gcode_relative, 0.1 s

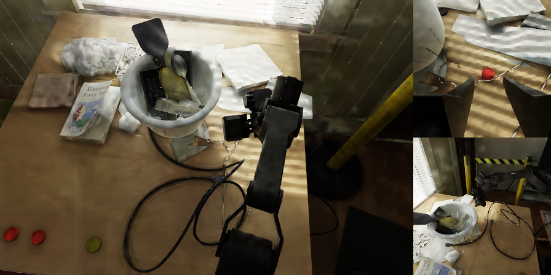R 589 -72 84, 52 21 -83, 29 -95 -6, 42. Camera 152 2 765, 49 6 -87, 12 -99 0

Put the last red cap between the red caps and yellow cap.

G91 G1 X7.3 Y2.1 Z-13.1 A-0.7 B-0.7 C0.9 S43.0
